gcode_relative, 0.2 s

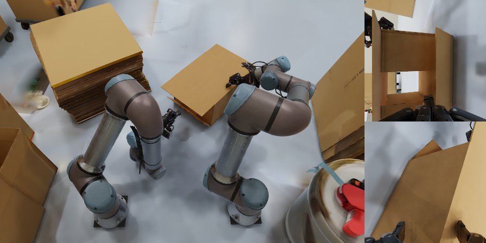R 577 -295 178, 17 62 -76, 20 74 65, 77. L 469 -7 120, 69 -66 -29, -21 20 -96, 1. Camera -335 -2 1211, 57 -2 -82, -2 -100 1

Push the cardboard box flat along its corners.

T1 G91 G1 X-0.4 Y0.6 Z3.7
T2 G91 G1 X-0.1 Y0.0 Z-0.3 A0.0 B0.0 C0.0 S0.5
